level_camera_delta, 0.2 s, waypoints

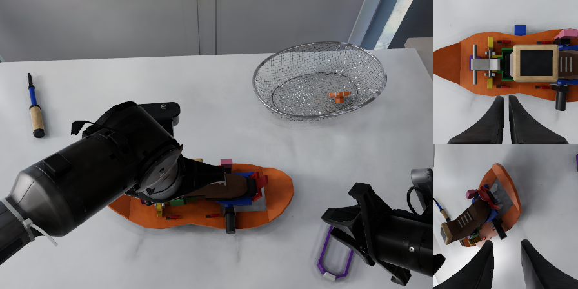R 174 490 192, -54 67 51, 49 74 -45, 26. L -74 476 246, -2 95 32, 100 0 6, 6. Camera 643, 0 83 56, 100 0 0

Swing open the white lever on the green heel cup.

R500500500500499501501 L458534497471508482494
